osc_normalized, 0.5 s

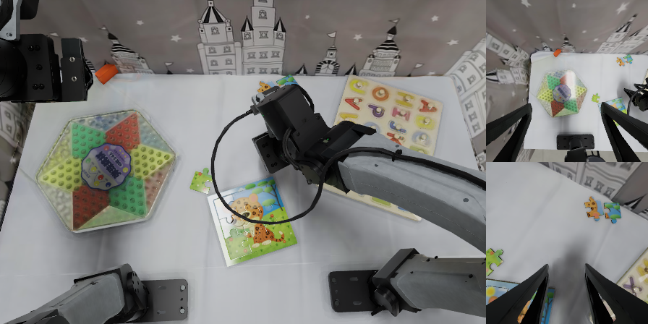R 284 -41 70, 50 19 -85, 43 -90 5, 51. L 271 271 314, 47 0 -88, 0 -100 0, 98. Camera 10 38 684, 35 -3 -94, -4 -100 1

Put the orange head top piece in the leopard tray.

[0.220, 0.012, 0.003, 0.037, -0.014, -0.547, -0.04, 0.000, 0.000, 0.000, 0.000, 0.000, 0.000, -1.00]
